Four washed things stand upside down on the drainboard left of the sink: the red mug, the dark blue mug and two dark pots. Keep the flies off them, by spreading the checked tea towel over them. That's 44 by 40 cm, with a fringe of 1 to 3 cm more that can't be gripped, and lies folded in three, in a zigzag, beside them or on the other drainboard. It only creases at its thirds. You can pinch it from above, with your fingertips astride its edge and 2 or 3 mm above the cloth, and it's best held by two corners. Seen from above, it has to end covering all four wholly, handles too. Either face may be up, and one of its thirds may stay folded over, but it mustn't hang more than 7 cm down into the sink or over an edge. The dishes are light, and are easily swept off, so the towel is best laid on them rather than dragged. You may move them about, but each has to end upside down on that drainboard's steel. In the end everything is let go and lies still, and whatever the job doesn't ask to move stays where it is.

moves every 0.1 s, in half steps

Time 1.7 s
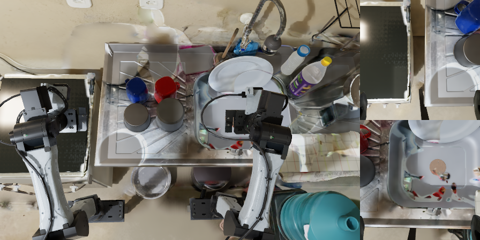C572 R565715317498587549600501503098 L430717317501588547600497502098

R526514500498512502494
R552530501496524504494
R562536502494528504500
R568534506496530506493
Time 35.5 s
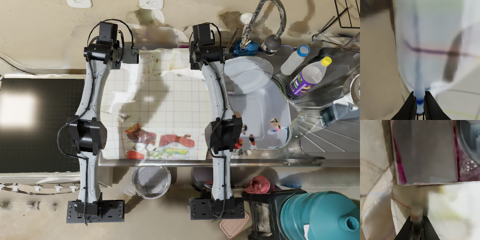C572 R535752391498587550500550413009 L455753391498587549501549413009

R508576498484502493492 L508570496484502499493
R510574497484502493492 L506564496486502499493
R510568497486502493492 L506560494486502499493
R510564495486502493492 L508560494486502499493
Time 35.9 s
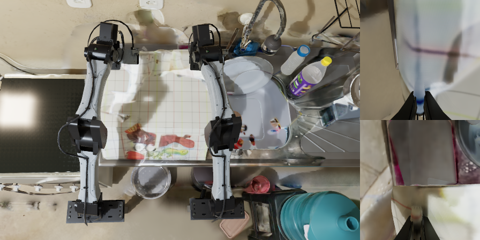C572 R535755392498588548500548412009 L455755391499588548501548412009

R508558496488500495492 L506556494486502499493
R508542494490500495492 L506546494490502501493
R508522494494500494492 L506528494494500500493
R506506496 L504508496
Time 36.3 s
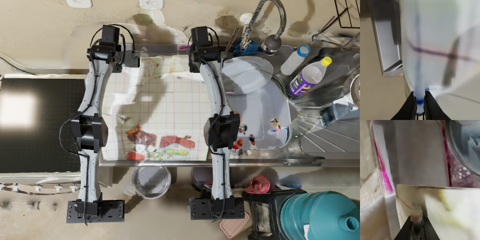C572 R535762391499590544500544410009 L456763390499590543501543410009

R506502496 L504494498
R504502496 L502492498
R504502496 L502494498
R504502496 L502494498
R504502496 L502494498
R504502496 L502494498
R504500498 L502494498
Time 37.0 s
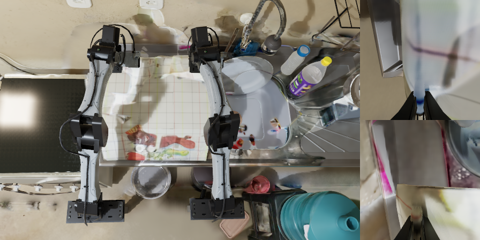C572 R536762391500590544500544410009 L456763390499590543501543410009

L502494498
L500494498
L498494498
L498494498
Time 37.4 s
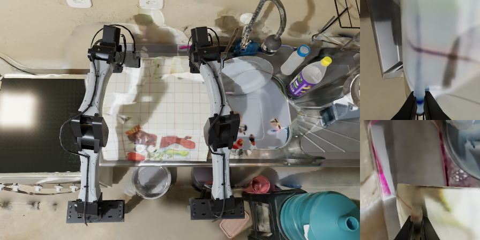C572 R536762391501590543500543410009 L456763390499590543501543410009

L498494498
R498496502 L498494498
R498496502 L498494498
R498492504 L498494498
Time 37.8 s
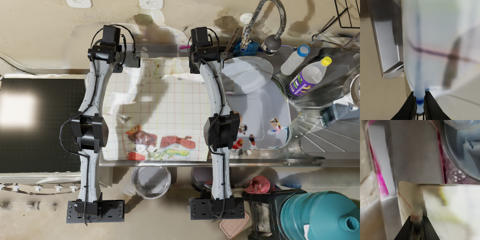C572 R536763390501591542501542409009 L456763390499590543501543410009

R498492504 L498494498
R498492504 L498494498
R498496502 L498494498
L498494498
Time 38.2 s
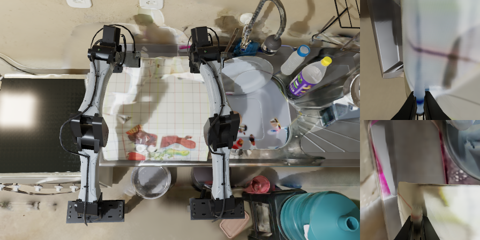C572 R536762391501590543501543410009 L456763390499590543502543410009

L498496498
R498498500502500502520 L498496498500502500520
R498498500502500502520 L498496498500502500520
R498498500502500502515 L498496498500500500515
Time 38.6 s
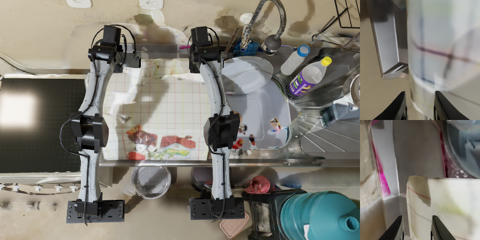C572 R536762391501590543501543410027 L457763390499590543501543410027

L494496498
L492494500
R500492500 L494494500
R502456494508500501512 L492464495506500500512
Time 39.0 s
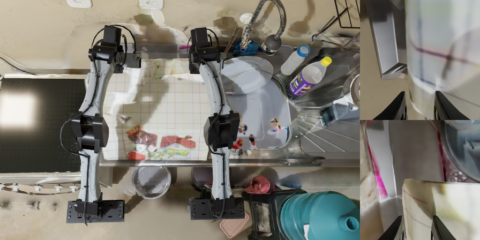C572 R536764391501591542501542409030 L457763390499590543501543410030

R503424488514502501512 L489434489512500501512
R512392465516502501521 L476408469512500501520
R519368449518500501515 L463398456512500501515
R528366428514500501522 L446410439506500502522
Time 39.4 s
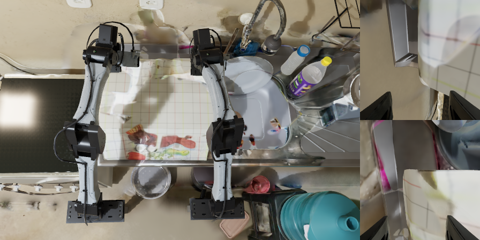C572 R537754385500589545501545411056 L456748385500587549501549413056

R535380418510500501515 L431430428500500502516
R542402407504502502524 L421446423494500502523
R546418399498502500516 L421454421492500502516
R552424395494502500523 L427454420492502500523
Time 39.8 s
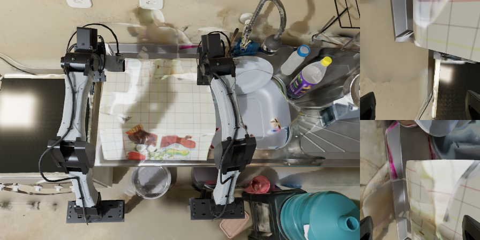C572 R541738372499587549501549413086 L444735372499587550502550413087

R551424389494502498516 L431452416490504501515
R539448415494502498509 L454472443492504500508
R525472444492500499500 L476496467492504500500
R514496471492500500500 L493516490492506500500
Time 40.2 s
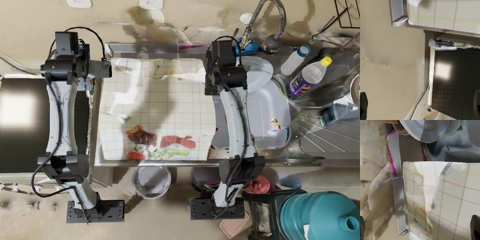C572 R545728362500587550501550413097 L437727363499587550503550413098

R513510483490500501500 L496526500492504500500
R513506485492502500500 L498524502492504500500
R513506487492502499500 L498524504494502500500
R511504489494502498500 L498522504494502500500
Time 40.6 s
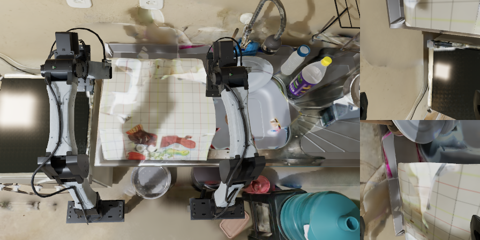C572 R546729360500588547501547412097 L437727363499587548501548413098

R506502494 L498522506
L498518506
L498518506
R500496502 L498516506
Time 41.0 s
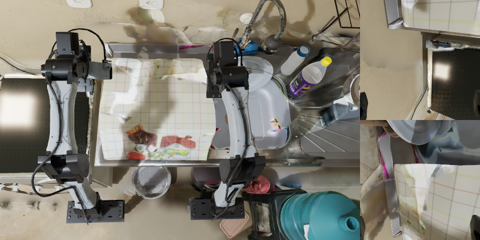C572 R546730359500589546501546411097 L437728363500588547500547412098

R500496504 L498512506
R500496504 L498506504
R500496504
R500496504 L498496500
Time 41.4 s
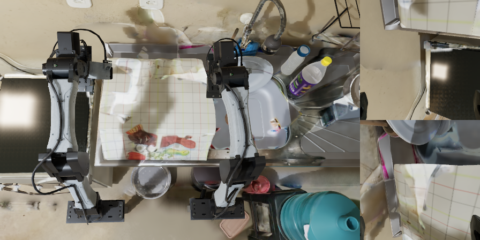C572 R546730359500589546501546411097 L437730363500589546500546411098

R500496504 L498496500
R500496504 L498496500
L498496500
L498496500
L498496500
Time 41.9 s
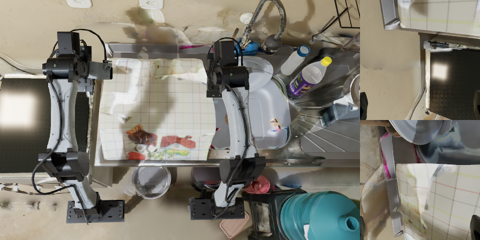C572 R546729359500588547501547412097 L437730363500589546500546411098

L498496500
L498494502
L498494502
L500494502
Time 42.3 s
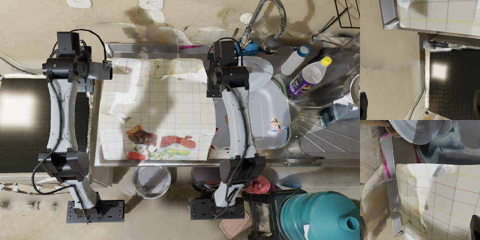C572 R546729359500588547501547412097 L437730363500589546500546411098

L500494502
L500494502
L500494502
L500494502
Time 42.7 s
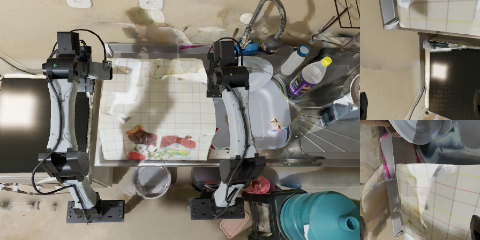C572 R546729359500588547501547412097 L437730363500589546500546411098

L500494502
L500494502
L500494502
L500494502
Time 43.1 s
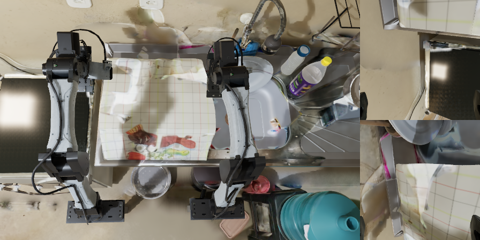C572 R546729359500589547501547411097 L437730363500589546500546411098

L500494502
L500494502
L500494502
L500494502
done
